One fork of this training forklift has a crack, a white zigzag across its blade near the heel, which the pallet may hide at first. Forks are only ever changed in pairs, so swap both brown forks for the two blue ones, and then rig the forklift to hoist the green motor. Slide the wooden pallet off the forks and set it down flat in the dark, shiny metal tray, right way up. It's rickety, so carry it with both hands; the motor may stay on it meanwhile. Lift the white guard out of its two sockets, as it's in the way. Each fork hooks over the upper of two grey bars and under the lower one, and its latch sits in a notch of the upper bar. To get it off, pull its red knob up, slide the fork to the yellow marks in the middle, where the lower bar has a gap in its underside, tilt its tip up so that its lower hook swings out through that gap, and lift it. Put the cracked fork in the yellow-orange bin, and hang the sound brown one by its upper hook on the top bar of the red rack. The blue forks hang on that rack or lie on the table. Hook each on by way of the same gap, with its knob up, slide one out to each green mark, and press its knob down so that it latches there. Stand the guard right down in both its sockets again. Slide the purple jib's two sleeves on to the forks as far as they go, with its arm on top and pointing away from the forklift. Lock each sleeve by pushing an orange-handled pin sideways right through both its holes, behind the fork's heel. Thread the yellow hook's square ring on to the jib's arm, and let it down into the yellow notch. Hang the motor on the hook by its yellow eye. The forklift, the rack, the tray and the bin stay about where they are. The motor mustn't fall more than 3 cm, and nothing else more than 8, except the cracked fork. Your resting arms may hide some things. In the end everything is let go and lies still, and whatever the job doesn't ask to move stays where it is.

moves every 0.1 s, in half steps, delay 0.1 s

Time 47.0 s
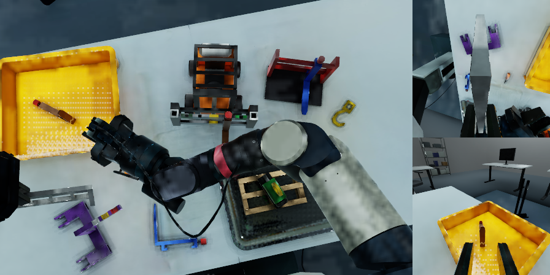C578 R428696299416521549551500586029e535649277 L410669258523595477476529593010e391603209

hold
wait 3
R503496503498502502500e502498502
R517486516491512504500e509492508
R534474532482524506500e517486518
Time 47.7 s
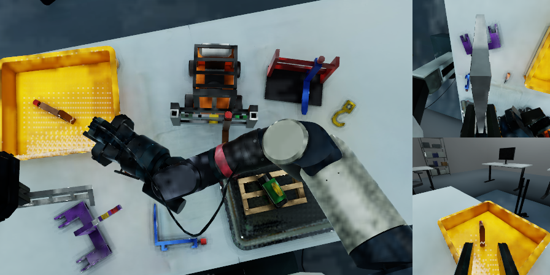C578 R430696300417521551552502585029e536648278 L410669258523595477476529593010e391603209

R549464541476532507500e524478523
R565462542472538506500e529472527
R578464535469540504500e535468530
R587470525469538500500e537464528
